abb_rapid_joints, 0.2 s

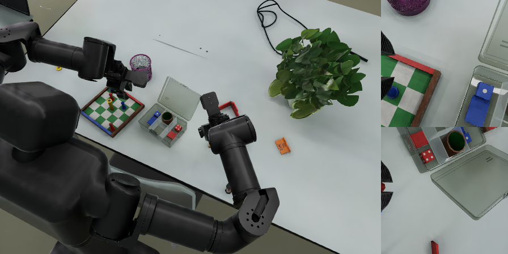R joints 136 -109 -134 -118 -60 57 21, 453 -247 106, 33 44 -83, 77 -64 -3, 11. L joints -86 31 -92 -109 41 85 -26, 480 106 86, 24 0 -97, -96 -14 -24, 25. Camera -166 -492 1236, 46 23 -86, 44 -90 0
T_ROB_R: MoveAbsJ [136.4,-108.5,-134.3,-117.7,-59.8,57.3,21.2], vmax, fine, tool0;
T_ROB_R: g_MoveTo 10.7;
T_ROB_L: MoveAbsJ [-86.2,30.5,-91.5,-108.9,40.7,84.5,-26.3], vmax, fine, tool0;
T_ROB_L: g_MoveTo 25.5;

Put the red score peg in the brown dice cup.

T_ROB_R: MoveAbsJ [134.7,-110.2,-134.7,-117.9,-60.9,60.1,20.1], vmax, fine, tool0;
T_ROB_R: g_MoveTo 0.0;
T_ROB_L: MoveAbsJ [-87.9,33.0,-92.4,-108.2,46.4,83.4,-22.6], vmax, fine, tool0;
T_ROB_L: g_MoveTo 25.3;
